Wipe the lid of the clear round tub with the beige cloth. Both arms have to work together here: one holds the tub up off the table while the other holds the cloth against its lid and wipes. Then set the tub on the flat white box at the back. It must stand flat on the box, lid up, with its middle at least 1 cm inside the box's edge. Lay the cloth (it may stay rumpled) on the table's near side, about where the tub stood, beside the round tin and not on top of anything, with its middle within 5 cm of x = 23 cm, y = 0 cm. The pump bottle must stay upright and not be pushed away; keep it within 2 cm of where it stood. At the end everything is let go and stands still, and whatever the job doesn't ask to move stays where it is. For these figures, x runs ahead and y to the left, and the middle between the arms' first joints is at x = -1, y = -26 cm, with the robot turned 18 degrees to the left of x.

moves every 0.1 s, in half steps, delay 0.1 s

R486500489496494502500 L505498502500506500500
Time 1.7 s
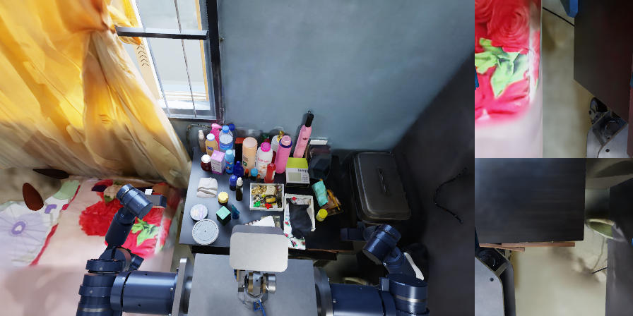C557 R623792344503596527600498494092e651769292 L410792379504596528600497495092e385771321

R474502475491488504500 L509494509501512502500
R448504456485478510500e510488511 L518492514501524502500
R427506440479470512500e509486518 L527490518501534502500e462470518
R414504442484462512500 L532488520503540501500e456464524
R402504449488458512500 L530486521501542502500
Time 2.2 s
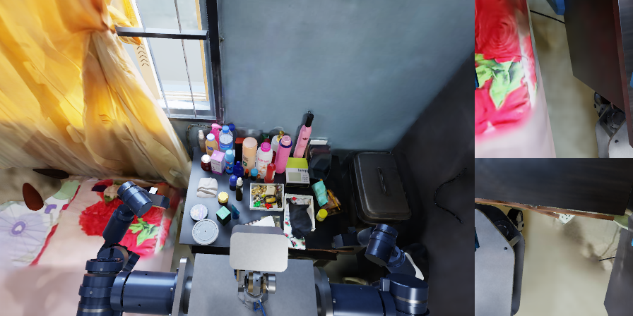C557 R607792334490598514598507516092e650768296 L416791381511596527595498469092e382767324

R392502470503456512500e485496525 L533486522501542502500
R386500489516454510500e493488523 L535486523503544501500
R386500499524454508500 L535486523500544500500e482464531
R383498506529454510500 L533486522500542500500e485460534
R381500506528458511500 L533486522503542501500
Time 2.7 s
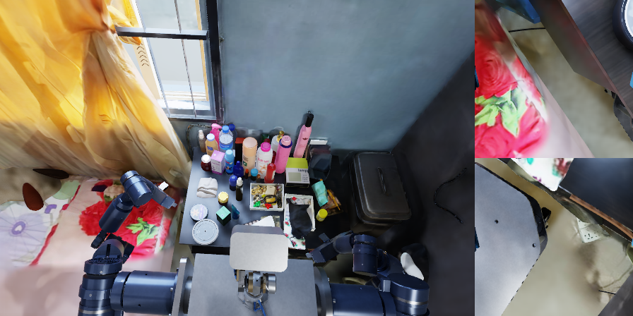C557 R577792331475594522582509557092e642769302 L426788386521596520574498433092e378759331

R381502506526462512500e463514502 L535486521501542502500
R381506506527468514500 L533486522501544502500
R384508507525474515500 L533486522501544502500
R384512507522480518500 L535486521501542502500
R384514507521486521500 L535486521503542501500
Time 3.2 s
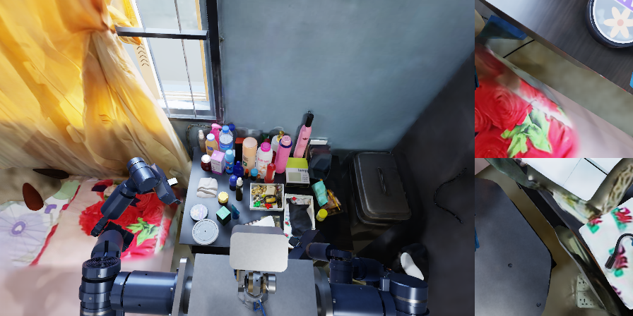C557 R548793334457584533563501578092e633773302 L434786390525596511544499410092e379752339

R385516506519494522500e464526462 L536488525502542499500
R384518507518498523500 L539490526500542500500
R383520506516500523500 L550500534500542500500
R384520507516500523500 L560510542502542499500
R385520506516500523500 L565518547503538496500
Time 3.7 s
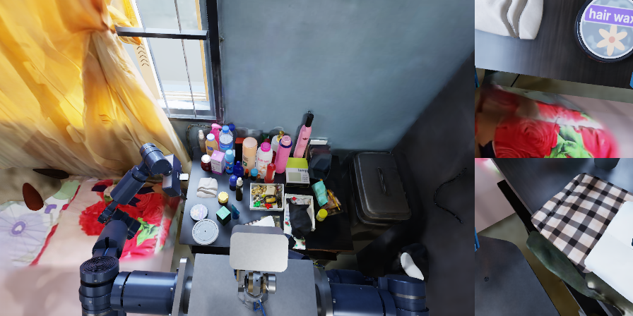C557 R513799338439564546560499580092e622779292 L448787398529596499500499400092e389743349

R385520506516500523500 L566522546500534496500
R392518506515500522500 L548516535501524497500
R401516506515500522500 L530506525502514499500
R428512503510500515500 L511502514500506500500
R453508500506500508500 L502496508
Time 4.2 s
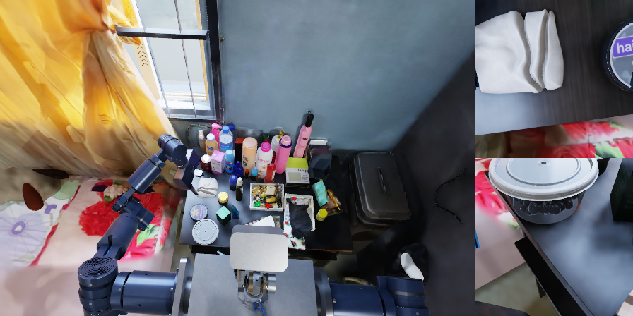C557 R488803340429546553560499580092e611782285 L459791405531595493480499402092e400737354

R479502499 L498496505
L495498504
L495498504
L495498504
L495498504
L495498504
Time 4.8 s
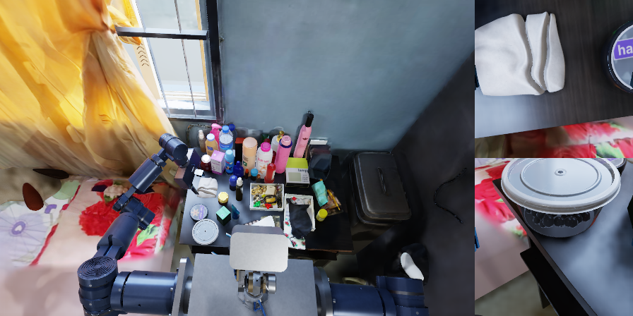C557 R483804340428543554560499580092e607782283 L459791405531595492479499402092e400736355

L495498504
L497498504
hold
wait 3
L504514498501498506460
L509528496503496512460
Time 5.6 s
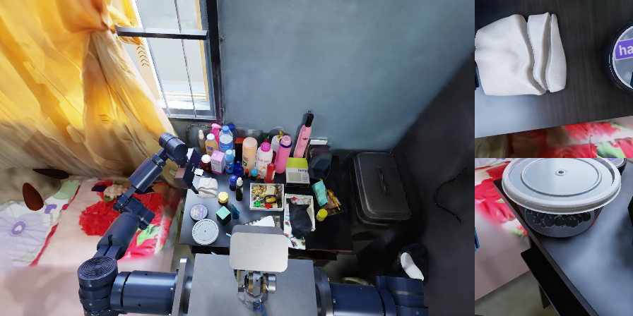C557 R483804340428543554560499580092e607783283 L459791405529595493480499402074e402737355

L515550490504492522460
L520568486506490530481
L519566489504494522495
L514558491501498511500
R491514509 L507548497
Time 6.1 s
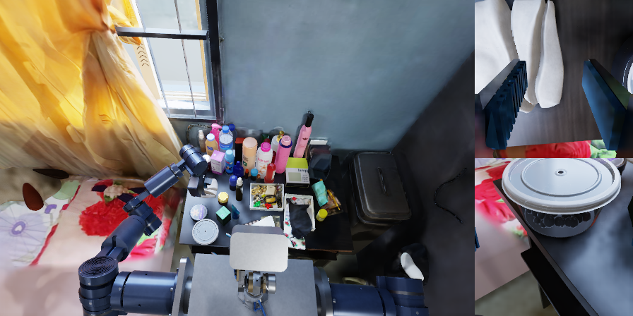C557 R483804340428543554560499580092e606782283 L464806403512599498486499401033e409741354

R484524517 L504540498
R473538526 L504530498
R464548535 L502524499
R466532532 L500514500
R472516525 L500504500
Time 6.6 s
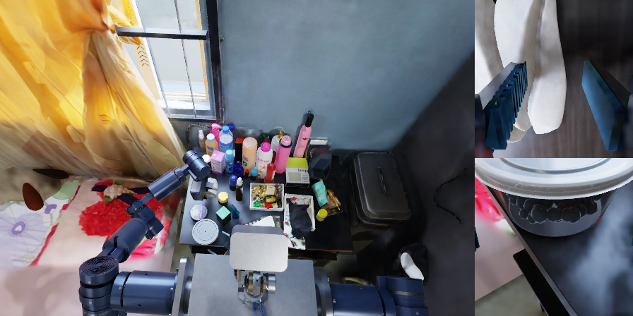C557 R478813346428543554560500580092e601782285 L464813403511599497487499401033e411743353

R472506520 L500502500500500500481
R474502519 L500502500500500500481
R475500517 L499504498
R477502516 L499508498
R486500509 L500506500
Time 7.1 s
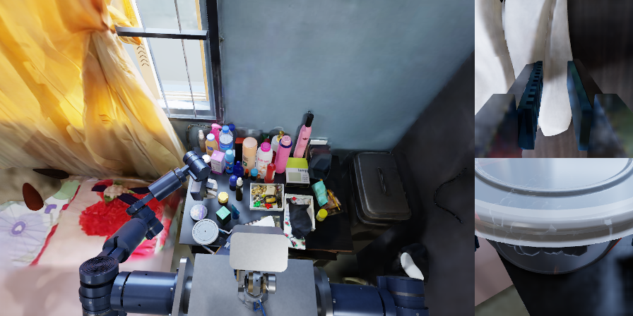C557 R470815352428543554560499580092e594780288 L464814403511599498487500401015e411744352

R495498504
R500500500500500500460 L500500500501500502485
R500500500500500500460 L500500500501500502485
R500500500500500500460 L499500498500500500492
R500500500500500500460 L499500498500500500492
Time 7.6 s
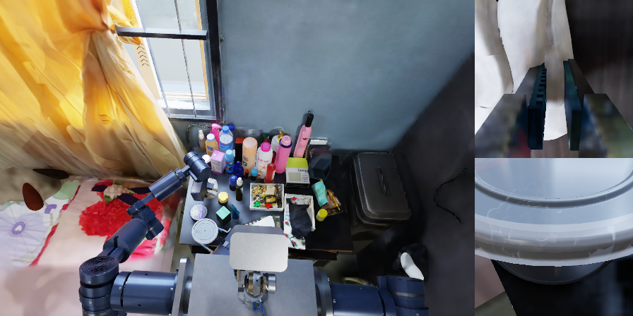C557 R470815352428543554560499580091e593779289 L464815403511599498486500401009e411744352

R500500500500500500460 L500502500500498500492
hold
hold
hold
hold
R500486500 L498490501
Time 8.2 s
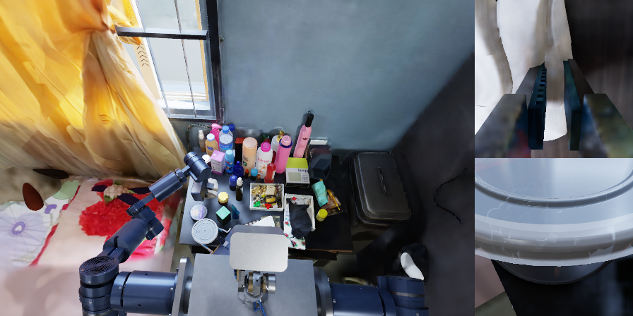C557 R470815352428543554560499580091e593779289 L464815403511599498487500401009e411744352

R500468500 L499478503
R499454503 L500464504
R497448504 L501454506
R493454508 L501454506
R490462511 L501456506
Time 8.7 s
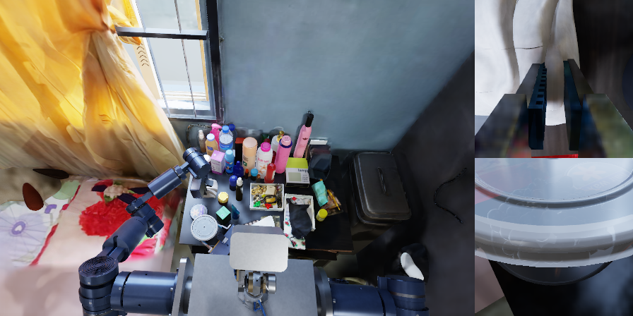C557 R470805353428543555560499580091e593778293 L464808403510599498487499401009e411741354

R495478507 L501464506
R498494501 L501470506
L502470504
L502470504
L500472504
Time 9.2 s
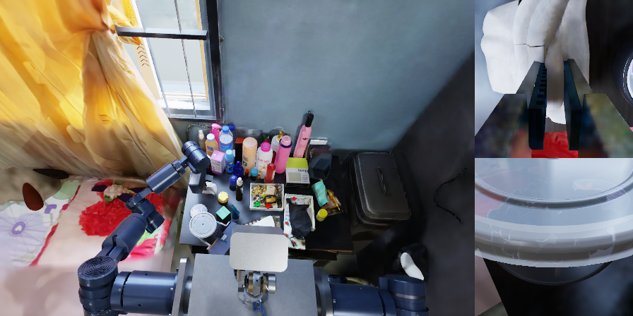C557 R469801354428542555560499580091e592777295 L464798405510599498487500401009e412736356

L500472504
L502472504
L502472504
L501472502
L500472500
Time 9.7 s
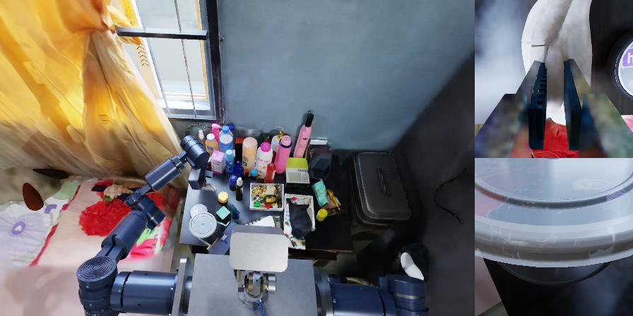C557 R469801354428542555560499580091e592777295 L464792405510599498487500401009e412733357

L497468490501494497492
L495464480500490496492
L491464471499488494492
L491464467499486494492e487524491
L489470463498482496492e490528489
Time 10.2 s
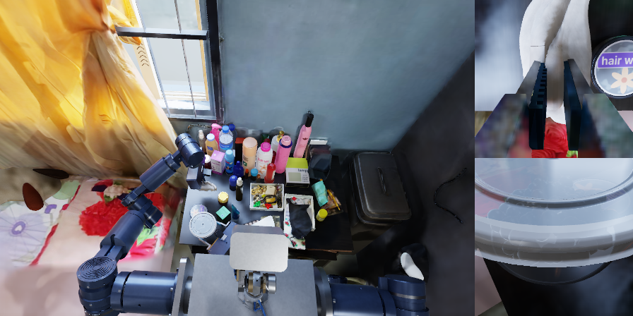C557 R469801354428542555560499580091e592777295 L464782401514599499495500400004e409733357

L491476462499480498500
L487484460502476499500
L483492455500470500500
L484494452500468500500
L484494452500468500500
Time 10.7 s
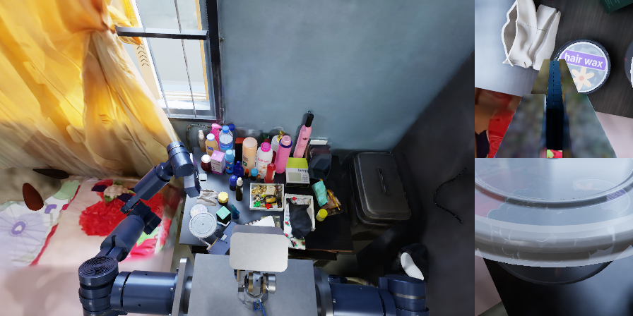C557 R469801354428542555560499580091e592777295 L460776388515599503522499403000e406741353

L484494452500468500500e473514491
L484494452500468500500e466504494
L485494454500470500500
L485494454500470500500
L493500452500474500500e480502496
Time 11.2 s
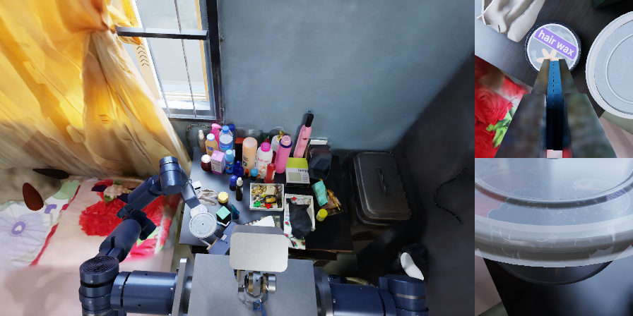C557 R469801354428542555560499580091e592777295 L456775377514599507549499413000e402746351

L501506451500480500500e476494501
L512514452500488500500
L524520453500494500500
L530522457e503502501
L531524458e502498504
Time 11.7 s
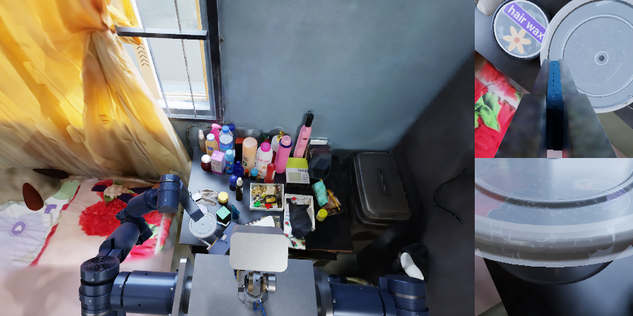C557 R469801354428542555560499580091e592777295 L459778364513599509562499421000e401749349

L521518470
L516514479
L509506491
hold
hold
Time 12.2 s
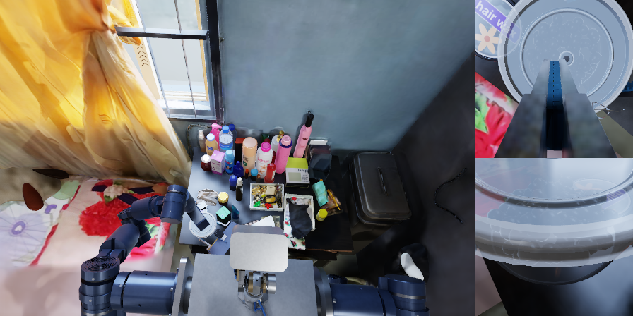C557 R469801354428542555560499580091e592777295 L463782359512599509561500421000e402749349

hold
L498496514500500500540
L498492528500500500540
L495486554500502500540
L494482574500506500540
L494492579502520495540
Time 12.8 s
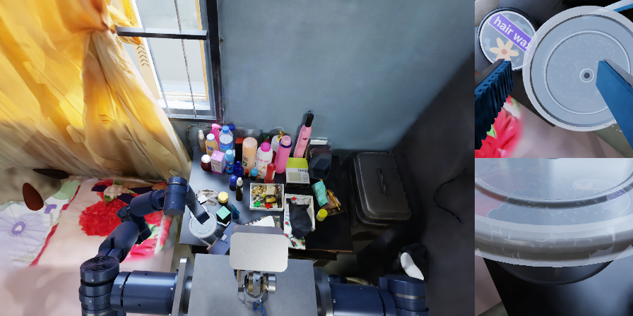C557 R469801354428542555560499580091e592777295 L463780367513599509560499420060e401746350

L494506574503536492522
L492514571503540492505
L495516567504542489500
L494516565504542489500
L494516565502542490500
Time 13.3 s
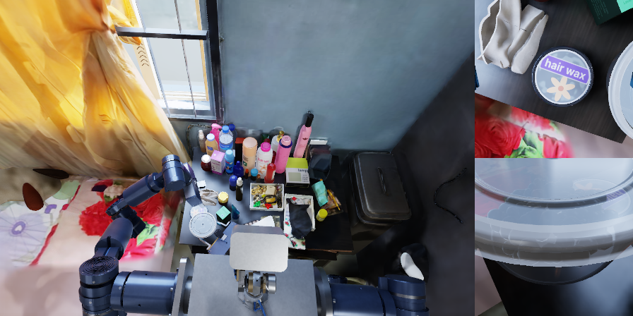C557 R469801354428542555560499580091e592777295 L461783388524597504522499403092e394741352

L496514560502540490500
L496512555502536490500
L497510539502524495500
L499504525501514497500
L502500513501508497500
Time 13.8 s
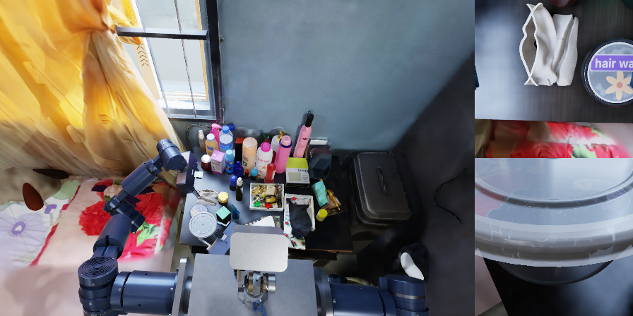C557 R469801354428542555560499580091e592777295 L460786400530595498495500400092e393736353

hold
hold
hold
hold
L505512502501500506481
L511524504501500511481
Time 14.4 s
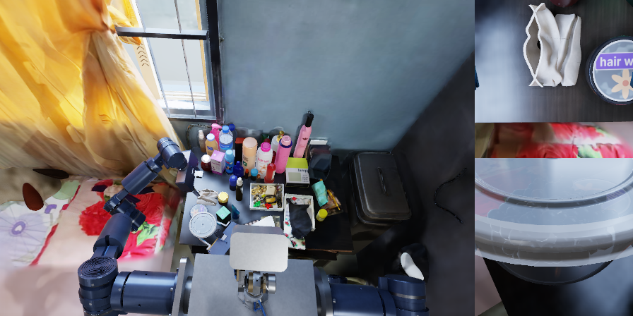C557 R469801354428542555560499580091e592777295 L460787400530595498493500400084e394735354

L521540507500500518495
L528554513501500524500
L527542509502502519500
L520528506502502514500
L509514505500500509500
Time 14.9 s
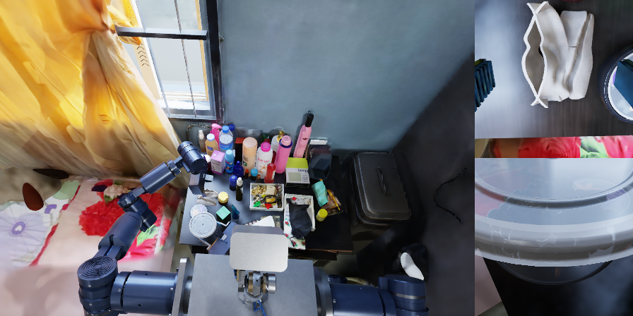C557 R469801354428542555560499580091e592777295 L466798402513599498493499400072e406734356

L503502501e514508498
L500500500e505510496
hold
hold
hold
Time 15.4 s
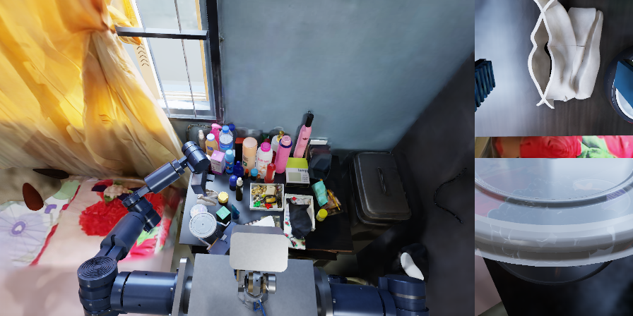C557 R469801354428542555560499580091e592777295 L466798403512599499493499400072e410735356

L498512505500500500492
L496524511500500500492
L496536515
L498546519
L501546511e514522491
L504540503e512526488
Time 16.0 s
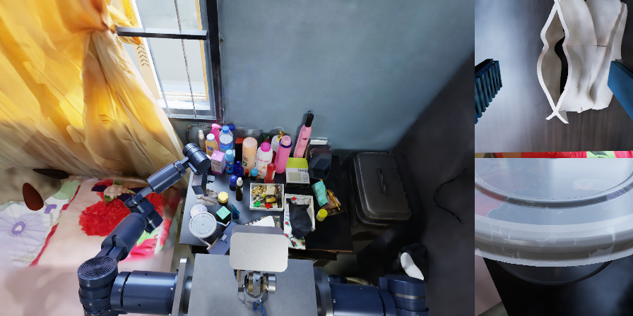C557 R469801354428542555560499580091e592777295 L466806406512599498493499400064e411736356

L504532500
L504526498
L504522498
L502518499
L500510500
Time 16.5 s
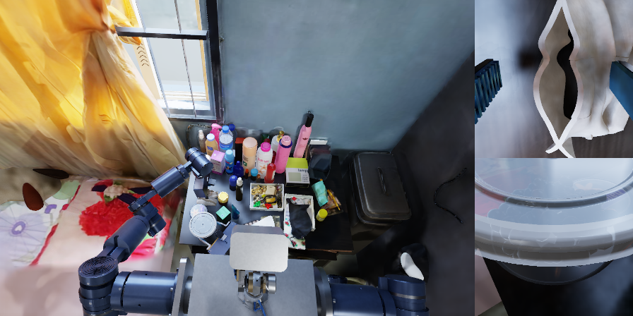C557 R469801354428542555560499580091e592777295 L467814406512599498493499400064e414740354

hold
L500500500500500500460
L500500500500500500460
L500500500500500500460
L500500500500500500473
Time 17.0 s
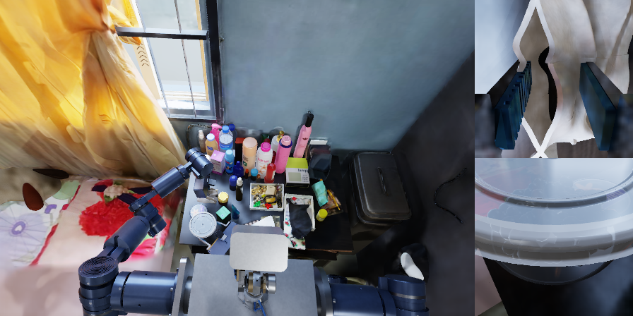C557 R469801354428542555560499580091e592777295 L467814406512599498493499400028e414740354

L500502500500500500473
L500500500500500500473
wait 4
L500494500
L500486500
L500482500
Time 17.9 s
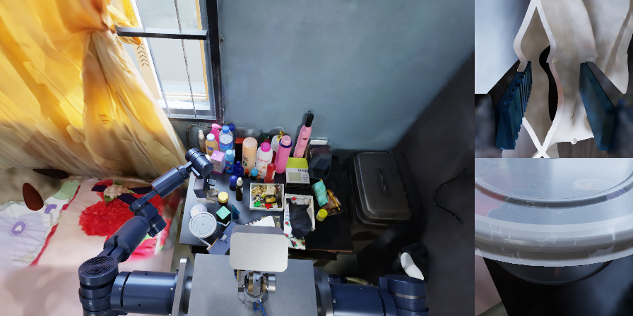C557 R469801354428542555560499580091e592777295 L467814406512599498493499400028e414740354

L500480500
L500478500
L500476500
L500486500
hold
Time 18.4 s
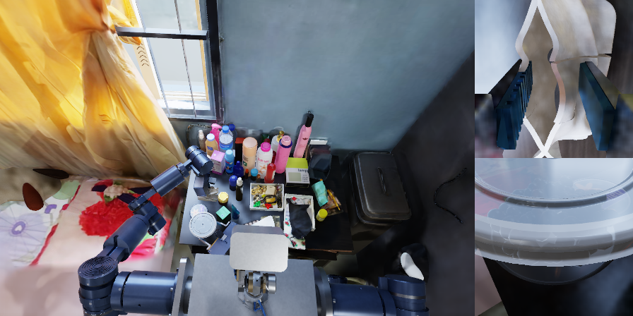C557 R469801354428542555560499580091e592777295 L467809406512599498492499400027e414738355

hold
hold
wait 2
L500488500
L500476500
L499456503
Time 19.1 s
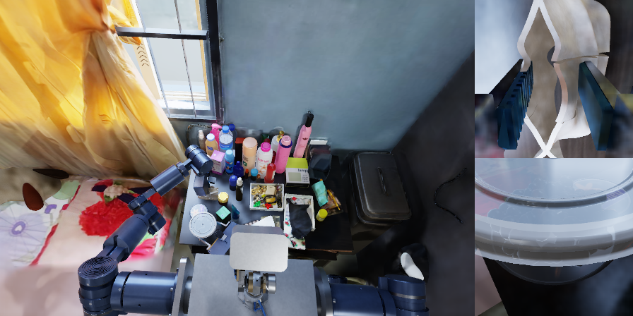C557 R469801354428542555560499580091e592777295 L467806406512599498492499400026e414737355

L499442503
L501436497502498499490
L500436491
L499438479500492500490
L499438470498486501490
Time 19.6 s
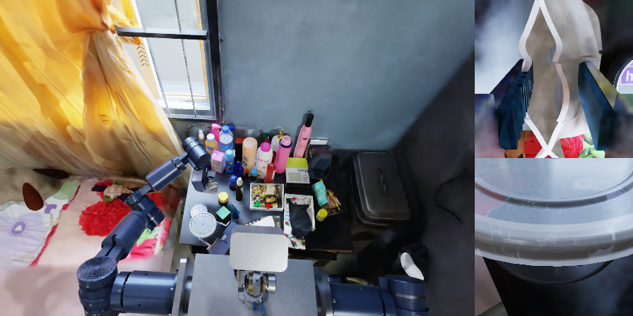C557 R469801354428542555560499580091e592777295 L467790404512599499496500400026e412733357

L498442454499482503490
L500444440501478502490e498522492
L499458434501474502490e501532488
L499470429500472500490
L498482423500470500490
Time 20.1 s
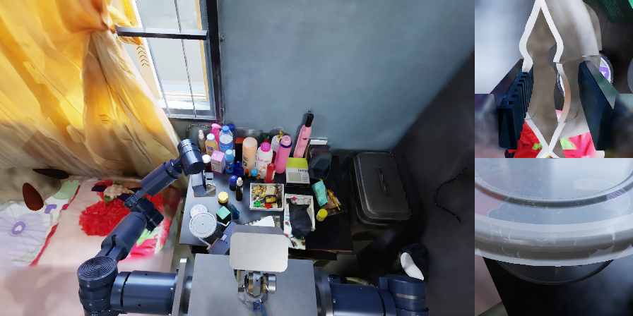C557 R469801354428542555560499580091e592777295 L466777391511599502517500402026e411736356

L498492421500468500490
L498498419500468500490e486526489
L500500418499468498490e483516493
L497500419502468499490
L498502421502468499490
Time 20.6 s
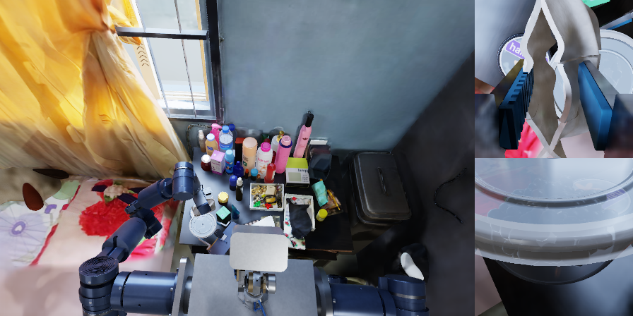C557 R469801354428542555560499580091e592777295 L466774369511599505548500412026e410743353

L496512446500478500490e485506496
L496522469500488500490e466494503
L491534491500494500490
L492542502
L494538505
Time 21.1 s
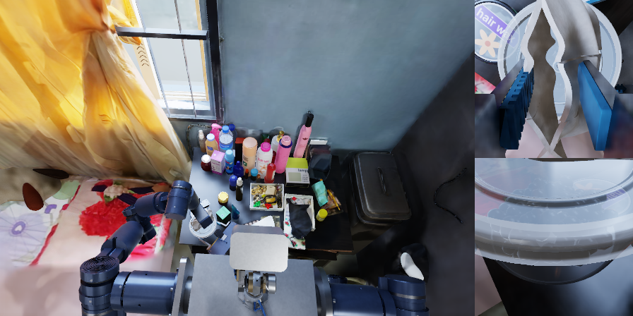C557 R469802354428543555560499580091e592777295 L465781360510599508561500421025e406747350

L494530505
L496516502
L498506501
hold
hold
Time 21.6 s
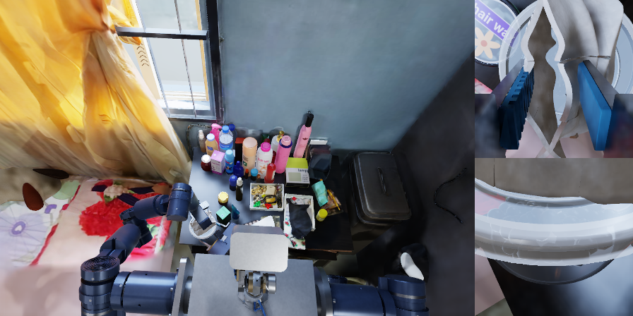C557 R468802354428543554560499580091e592777295 L464785360510599507561499421025e403750349

hold
hold
L498504510
L494508520
L503508521
L515508517
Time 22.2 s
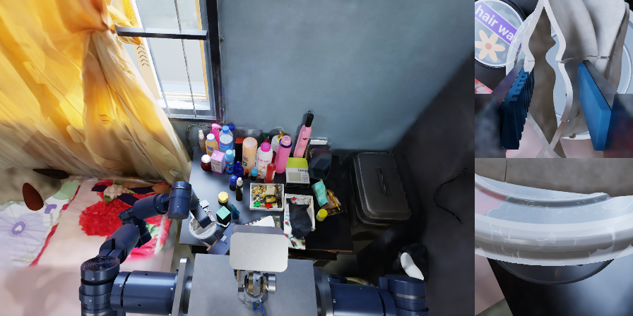C557 R468802354428543554560499580091e592777295 L464786362510599507561499420025e403750348

L528508498
L537506480
L518504463e531524485
L495500453e515530481
L474502464
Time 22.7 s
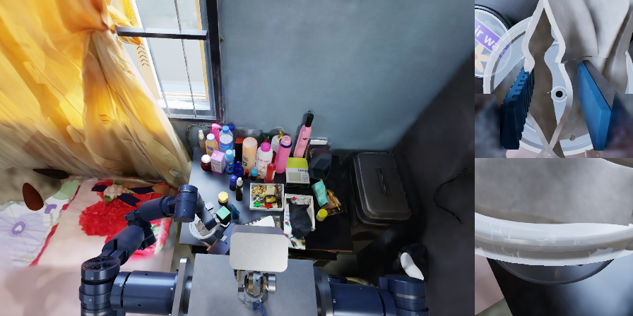C557 R469802354428543554560499580091e592777295 L468787359510599508561500421025e407752347

L458502478
L457502503
L462500523
L485500538
L508500545
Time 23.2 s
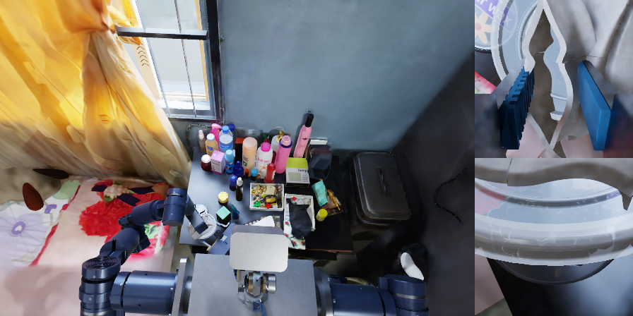C557 R469802354428543554560499580091e592777295 L460788358510599507561500421025e402754345

L529500533
L543500519
L541498493
L535498472
L512500461
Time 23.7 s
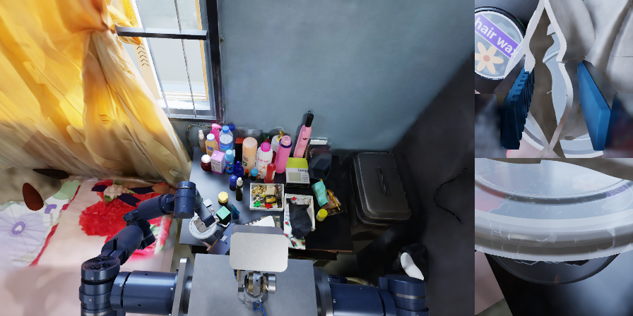C557 R469802354428543554560500580091e592777295 L468788363510599507562500421025e406752347

L490500456
L467500469
L455502484
L459502511
L466500532
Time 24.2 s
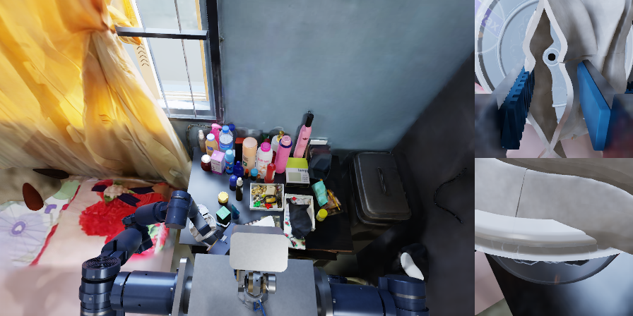C557 R469802354428543554560499580091e592777295 L462788356510599507561500421025e404754346

L492500539
L516500543
L534500528
L546498513
L540498487
